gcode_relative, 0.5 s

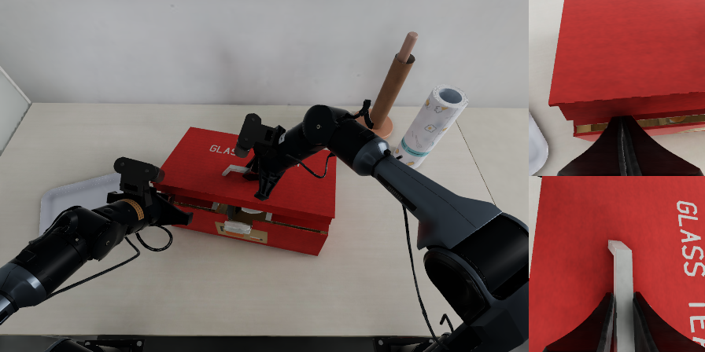R 346 19 197, 16 58 -80, 97 -24 2, 14. L 297 190 169, 64 -19 -74, -29 -96 0, 0. Camera 0 -1 718, 54 -1 -84, -1 -100 1

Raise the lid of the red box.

T1 G91 G1 X1.7 Y0.2 Z2.1 A0.1 B-0.5 C-0.1 S27.1
T2 G91 G1 X6.6 Y-2.7 Z1.0 A0.5 B0.8 C-0.1 S0.0
